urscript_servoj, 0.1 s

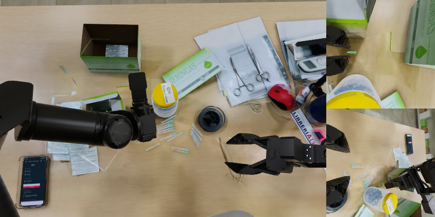R joints 64 -88 -42 -137 -46 14 36, 285 -133 179, 7 76 -64, 100 -9 0, 49. L joints 83 146 49 -116 149 -18 63, 421 140 41, 33 15 -93, 18 -98 -10, 13. Camera 207 46 967, 24 1 -97, 4 -100 0
servoj([1.1238, -1.5440, -0.7333, -2.3855, -0.8112, 0.2446, 0.6334]) # right
rq_move(120) # right
servoj([1.4528, 2.5470, 0.8527, -2.0308, 2.6030, -0.3072, 1.0981]) # left
rq_move(218) # left

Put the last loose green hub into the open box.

servoj([1.4846, 2.5638, 0.8414, -1.9847, 2.5923, -0.3045, 1.0680]) # left
rq_move(216) # left
